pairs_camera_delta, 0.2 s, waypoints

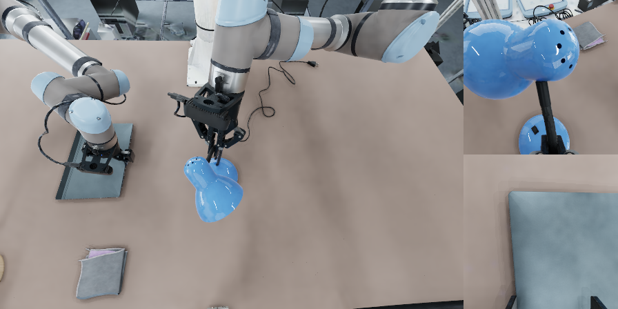R -438 25 716, -34 39 85, -94 -16 -30, 87. L -47 -11 502, -21 73 65, -92 -37 13, 13. Camera 704, 5 -42 -91

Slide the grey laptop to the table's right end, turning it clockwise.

R: position x=-7 y=-4 z=+2 rotation rx=+0.0 ry=-0.2 rz=+0.1 grip=+1 | L: position x=+0 y=+0 z=+0 grip=-13
